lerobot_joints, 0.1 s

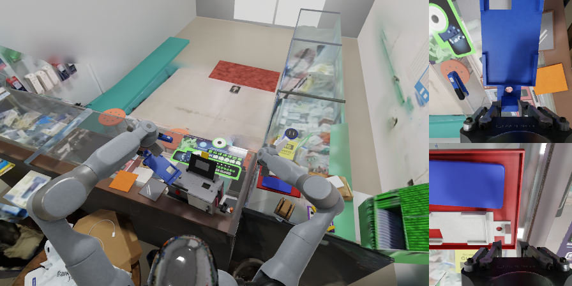R joints -132 -51 69 74 -25 24 -37, 686 -401 65, 47 -17 -87, 33 94 -1, 25. L joints 103 69 -62 -82 -26 0 63, 633 241 297, 46 23 -86, -72 67 -20, 26. Camera -105 -49 1154, 67 -5 -74, -6 -100 1
{"right_j1.pos": -131.5, "right_j2.pos": -51.2, "right_j3.pos": 69.0, "right_j4.pos": 74.2, "right_j5.pos": -25.3, "right_j6.pos": 24.3, "right_j7.pos": -37.1, "right_grip.pos": 24, "left_j1.pos": 102.7, "left_j2.pos": 68.7, "left_j3.pos": -61.7, "left_j4.pos": -82.0, "left_j5.pos": -25.8, "left_j6.pos": -0.2, "left_j7.pos": 63.2, "left_grip.pos": 26}

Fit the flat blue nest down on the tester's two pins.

{"right_j1.pos": -131.5, "right_j2.pos": -51.2, "right_j3.pos": 69.0, "right_j4.pos": 74.2, "right_j5.pos": -25.3, "right_j6.pos": 24.3, "right_j7.pos": -37.1, "right_grip.pos": 25, "left_j1.pos": 103.1, "left_j2.pos": 69.0, "left_j3.pos": -62.1, "left_j4.pos": -81.7, "left_j5.pos": -26.0, "left_j6.pos": -0.1, "left_j7.pos": 63.4, "left_grip.pos": 0}
